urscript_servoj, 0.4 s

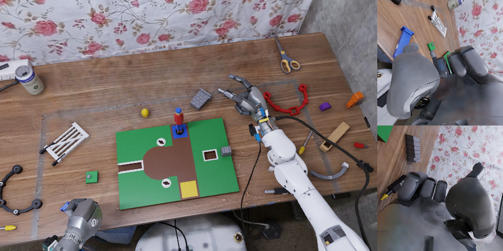R joints -48 -30 -19 -78 32 17 -2, 662 -193 172, 41 91 3, -83 37 41, 95, tips -81 -112 223, -82 -231 223, -24 -140 128, -9 -151 127, 10 -155 115. L joints 129 61 -31 -138 111 -5 -2, 352 341 110, 59 60 -53, 73 -68 5, 38, tips -68 150 209, -69 199 210, -31 151 116, -11 156 108, 6 158 101. Camera 112 38 1037, 45 -8 -89, -17 -98 0
servoj([-0.8461, -0.5162, -0.3262, -1.3542, 0.5575, 0.2907, -0.0434]) # right
rq_move(0) # right
set_thumb([-0.081, -0.112, 0.223]) # right
set_index([-0.082, -0.231, 0.223]) # right
set_middle([-0.024, -0.140, 0.128]) # right
set_ring([-0.009, -0.151, 0.127]) # right
set_little([0.010, -0.155, 0.115]) # right
servoj([2.2588, 1.0685, -0.5467, -2.4030, 1.9351, -0.0946, -0.0412]) # left
rq_move(152) # left
set_thumb([-0.068, 0.150, 0.209]) # left
set_index([-0.069, 0.199, 0.210]) # left
set_middle([-0.031, 0.151, 0.116]) # left
set_ring([-0.011, 0.156, 0.108]) # left
set_little([0.006, 0.158, 0.101]) # left

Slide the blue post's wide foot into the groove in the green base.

servoj([2.1681, 1.1173, -0.2980, -2.1829, 2.1700, 0.0742, 0.0898]) # left
rq_move(155) # left
